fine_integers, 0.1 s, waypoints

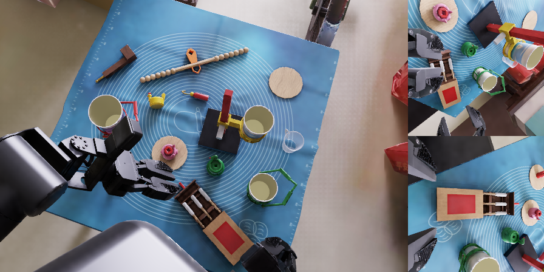R 179 -89 44, 19 46 -86, 93 -38 0, 82. L 250 133 115, 27 -65 -71, -62 -68 39, 16. Camera 165 10 941, 25 12 -96, 43 -90 0
17877,-8874,4447,-23104,-15546,-6266,8240,25003,13255,11457,23520,-7182,6501,1578

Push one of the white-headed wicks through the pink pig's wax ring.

17873,-8873,4445,-23077,-15603,-6232,8237,24046,12488,11597,23833,-2553,6159,1546
